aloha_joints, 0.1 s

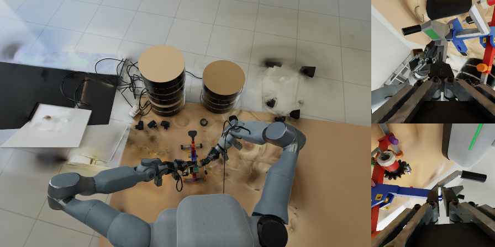R joints -148 -66 55 75 -81 -1 66, 333 -59 286, -51 69 -52, -72 -1 69, 9. L joints -13 -28 92 -118 81 -1 -6, 336 -7 335, 22 -84 -50, 59 52 -61, 0. Camera 66 52 1517, 40 -2 -92, -5 -100 0
[-0.223, -0.496, 1.600, -2.055, 1.406, -0.009, -0.100, 0.00, -2.591, -1.146, 0.968, 1.303, -1.419, -0.016, 1.160, 0.09]

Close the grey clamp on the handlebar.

[-0.210, -0.536, 1.593, -1.990, 1.396, -0.004, -0.127, 0.00, -2.591, -1.146, 0.968, 1.303, -1.419, -0.016, 1.160, 0.00]
